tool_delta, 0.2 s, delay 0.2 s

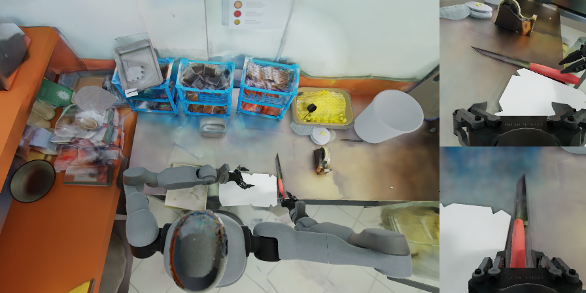R 369 1246 185, -6 75 65, 100 0 9, 38. L 193 1245 270, 86 51 7, 23 -26 -94, 101. Camera 1289, 0 94 35, 100 0 0

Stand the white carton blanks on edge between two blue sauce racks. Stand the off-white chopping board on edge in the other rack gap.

R491448474530505521501 L472488402507537458485
